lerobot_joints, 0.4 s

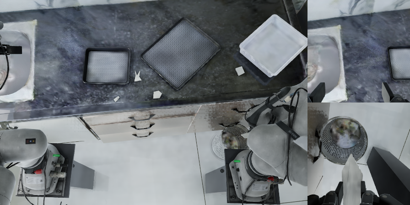R joints -36 62 2 -147 -5 196 40, 202 -573 -216, -16 17 -97, -94 -33 9, 31. L joints 7 -64 5 -163 -2 128 12, 349 518 406, 49 -1 -87, -2 -100 0, 89. Camera -148 -22 1326, 32 0 -95, 3 -100 1
{"right_j1.pos": -36.4, "right_j2.pos": 62.3, "right_j3.pos": 1.8, "right_j4.pos": -146.6, "right_j5.pos": -5.0, "right_j6.pos": 195.9, "right_j7.pos": 39.7, "right_grip.pos": 34, "left_j1.pos": 7.2, "left_j2.pos": -64.1, "left_j3.pos": 4.7, "left_j4.pos": -163.4, "left_j5.pos": -1.7, "left_j6.pos": 127.7, "left_j7.pos": 11.6, "left_grip.pos": 99}

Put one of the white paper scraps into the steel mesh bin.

{"right_j1.pos": -41.2, "right_j2.pos": 78.1, "right_j3.pos": 2.6, "right_j4.pos": -131.7, "right_j5.pos": -8.2, "right_j6.pos": 196.1, "right_j7.pos": 36.5, "right_grip.pos": 0, "left_j1.pos": 7.2, "left_j2.pos": -64.1, "left_j3.pos": 4.7, "left_j4.pos": -163.4, "left_j5.pos": -1.7, "left_j6.pos": 127.7, "left_j7.pos": 11.6, "left_grip.pos": 100}
